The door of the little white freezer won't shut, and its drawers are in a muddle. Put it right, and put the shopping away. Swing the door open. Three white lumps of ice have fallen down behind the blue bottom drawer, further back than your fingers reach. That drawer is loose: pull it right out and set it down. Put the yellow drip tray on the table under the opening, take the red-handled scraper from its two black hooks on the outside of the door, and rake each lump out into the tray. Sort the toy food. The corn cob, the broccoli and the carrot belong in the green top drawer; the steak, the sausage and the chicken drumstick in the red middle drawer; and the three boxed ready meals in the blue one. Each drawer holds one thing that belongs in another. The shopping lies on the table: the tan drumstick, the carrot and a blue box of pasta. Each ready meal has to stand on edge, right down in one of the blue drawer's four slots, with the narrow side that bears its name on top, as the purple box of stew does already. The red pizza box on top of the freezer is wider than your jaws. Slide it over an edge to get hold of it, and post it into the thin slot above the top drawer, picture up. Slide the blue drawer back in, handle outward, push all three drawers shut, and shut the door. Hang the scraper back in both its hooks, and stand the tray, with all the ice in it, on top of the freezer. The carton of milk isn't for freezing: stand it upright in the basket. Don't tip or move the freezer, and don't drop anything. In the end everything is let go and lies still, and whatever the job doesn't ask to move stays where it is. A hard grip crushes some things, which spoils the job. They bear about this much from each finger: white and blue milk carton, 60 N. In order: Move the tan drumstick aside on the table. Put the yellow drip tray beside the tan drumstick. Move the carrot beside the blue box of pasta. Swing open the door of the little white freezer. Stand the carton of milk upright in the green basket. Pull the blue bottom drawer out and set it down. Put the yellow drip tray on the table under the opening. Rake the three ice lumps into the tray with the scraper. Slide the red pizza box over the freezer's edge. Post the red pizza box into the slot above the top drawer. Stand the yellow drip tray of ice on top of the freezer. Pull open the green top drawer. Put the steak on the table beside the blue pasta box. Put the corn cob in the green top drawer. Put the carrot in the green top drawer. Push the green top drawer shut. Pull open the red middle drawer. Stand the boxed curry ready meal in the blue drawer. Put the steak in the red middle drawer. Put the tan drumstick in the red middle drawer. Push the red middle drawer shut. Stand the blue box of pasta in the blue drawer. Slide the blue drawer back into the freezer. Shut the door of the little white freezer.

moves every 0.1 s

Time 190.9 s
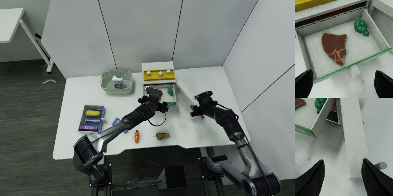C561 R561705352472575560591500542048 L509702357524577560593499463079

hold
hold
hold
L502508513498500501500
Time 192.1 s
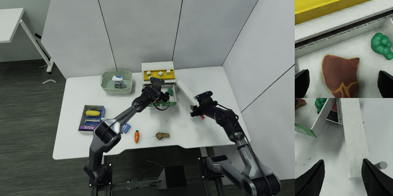C561 R561705352472575560591500542048 L512715377519583552594500466088

L503519512
L504525516
L506525518
L505514514
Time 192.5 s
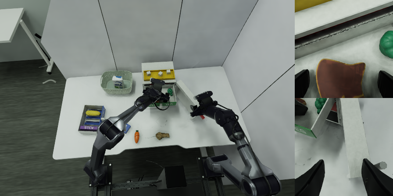C561 R561705352472575561591500542048 L513724380518585550594501466088

L503504509
L501500505
L500500504
L500500504
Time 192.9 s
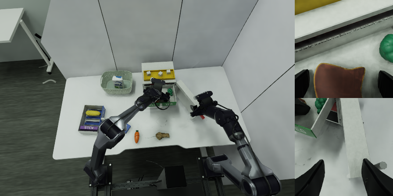C561 R561705352472575561591500542048 L513724381518584551594500466088

L500500504
L500500503501500499460
L500500502500500500460
L500500501500500500460
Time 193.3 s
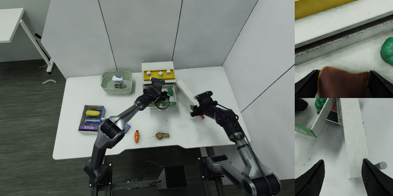C561 R561705352472575561591500542048 L513724382519583552594500466063

L500500500500500500460
L499500500500500500460
L499500500500500500460
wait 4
L499486499
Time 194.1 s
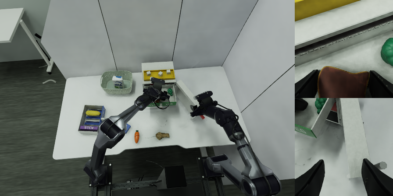C561 R561705352472575561591500542048 L513724382519583552594500466063

L499471499
L499458498
L498449498
L496446494502498498490
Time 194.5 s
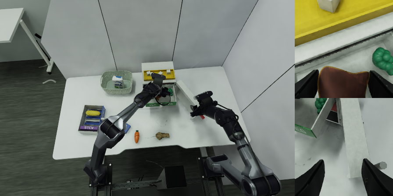C561 R561705352472575561591500542048 L514713383519583552594500465063

L494446490504496497490
L489448490508493493490
L483448494512490490490
L474458492512489490490
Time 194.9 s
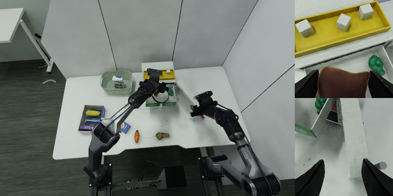C561 R561705352472575561591500542048 L509697381520577560596497473063

L468470491511490491490
L465478490509490493490
L462484489507491494490
L459488489506491495490
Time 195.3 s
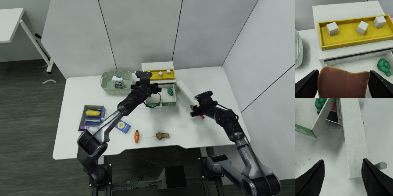C561 R561705352472575561591500542048 L497692376518571568598493482063

L457491489505492496490
L471493493504494497490
L471495493504494497490
L467496491504493497490
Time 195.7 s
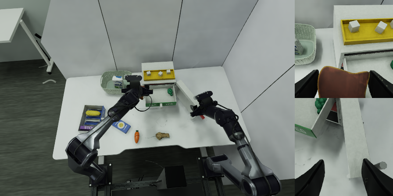C561 R561705352472575561591500542048 L488691373515568571599491488063

L460498489504492496490
L472496493504494497490
L475505496503494498490
L474514497501494498490
